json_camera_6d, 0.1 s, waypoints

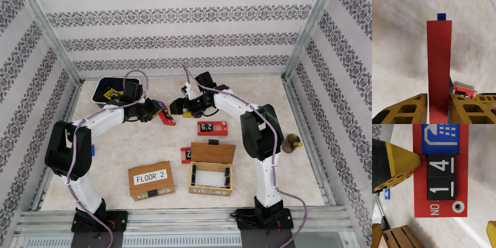R -35 -43 953, -78 32 53, 58 8 81, 90. L -124 -57 984, 51 -1 86, 66 -64 -39, 16. Camera 893, -3 -56 -83
{"right": {"position": [-0.035, -0.043, 0.953], "rotation": [-0.219, -0.943, 0.250, 0.580, 0.080, 0.811], "gripper": 0.090}, "left": {"position": [-0.124, -0.057, 0.984], "rotation": [-0.558, -0.765, 0.322, 0.656, -0.644, -0.393], "gripper": 0.016}}

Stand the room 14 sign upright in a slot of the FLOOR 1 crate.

{"right": {"position": [-0.035, -0.033, 0.964], "rotation": [-0.217, -0.932, 0.290, 0.601, 0.107, 0.792], "gripper": 0.091}, "left": {"position": [-0.124, -0.057, 0.985], "rotation": [-0.559, -0.765, 0.319, 0.652, -0.643, -0.400], "gripper": 0.006}}
